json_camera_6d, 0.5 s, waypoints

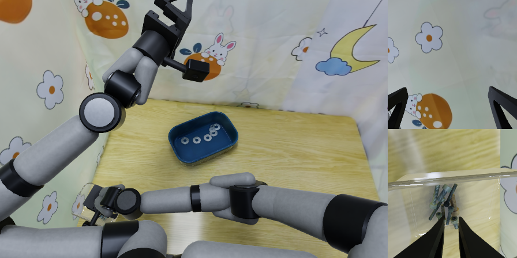R -286 249 781, -30 42 86, -89 -44 -9, 15. L -27 -228 479, 46 -79 40, -32 27 91, 89. Camera 830, 0 -54 -84
{"right": {"position": [-0.286, 0.249, 0.781], "rotation": [-0.340, 0.794, -0.505, -0.892, -0.442, -0.095], "gripper": 0.015}, "left": {"position": [-0.027, -0.228, 0.479], "rotation": [0.826, 0.550, 0.127, -0.322, 0.274, 0.906], "gripper": 0.089}}

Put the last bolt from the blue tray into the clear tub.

{"right": {"position": [-0.263, 0.221, 0.735], "rotation": [-0.343, 0.792, -0.504, -0.889, -0.447, -0.097], "gripper": 0.018}, "left": {"position": [-0.027, -0.228, 0.479], "rotation": [0.826, 0.550, 0.127, -0.322, 0.274, 0.906], "gripper": 0.089}}
